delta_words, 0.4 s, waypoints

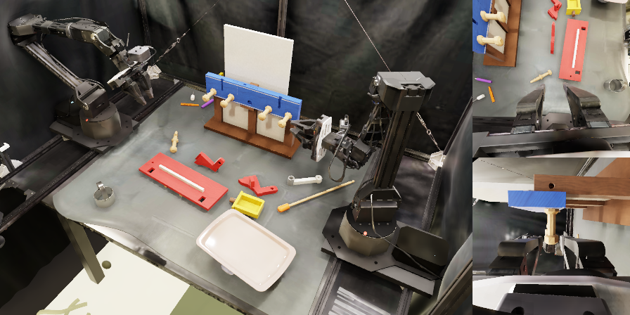R 177 699 901, -73 1 68, 3 100 2, 23. L -278 647 977, 53 82 -23, -39 -1 -92, 33. Camera 855, 0 68 74, 100 0 0

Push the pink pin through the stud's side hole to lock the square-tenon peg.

R right 18 up 10 near 19 tipaway 8 cw 8 tipright 24 open 1 L right 0 tipaway 0 open 1
